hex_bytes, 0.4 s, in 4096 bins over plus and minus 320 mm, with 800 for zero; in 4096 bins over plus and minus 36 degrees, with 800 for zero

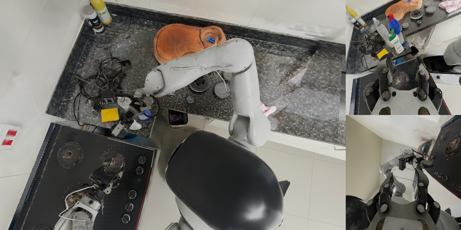R -210 629 62, -57 -10 -82, -25 97 6, 54. L -234 748 -53, 40 42 81, 84 19 -51, 54. Camera 1010, 0 98 20, 100 0 0

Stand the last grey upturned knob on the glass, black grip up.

8008008008008008008AD97B71B85C889B7D8688B5
